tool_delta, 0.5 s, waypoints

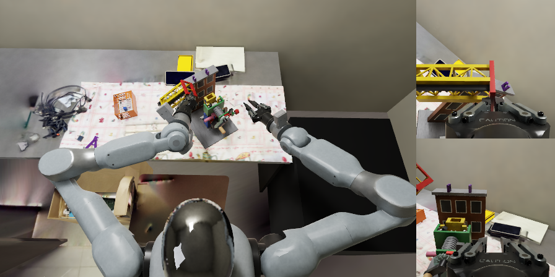R 168 965 628, -48 36 80, 85 -2 52, 24. L -72 893 625, 13 43 89, 76 -63 19, 8. Camera 1221, 0 90 43, 100 0 0

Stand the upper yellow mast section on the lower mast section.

R500500500500500500501 L486567499476506475492
